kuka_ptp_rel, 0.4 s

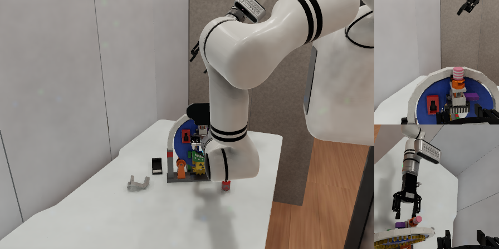R joints 67 32 23 108 -14 23 239, 373 -61 369, 34 72 -61, 77 17 62, 48. L joints -51 -81 23 -78 -77 -62 -177, 329 29 179, 39 -88 -27, -91 -41 2, 48. Camera 117 763 515, 32 -88 -37, -94 -34 0

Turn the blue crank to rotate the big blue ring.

R: GRIP(47.5)
L: PTP_REL {A1 0.45, A2 1.00, A3 0.52, A4 -0.55, A5 0.67, A6 -0.77, A7 0.00}
L: GRIP(47.4)
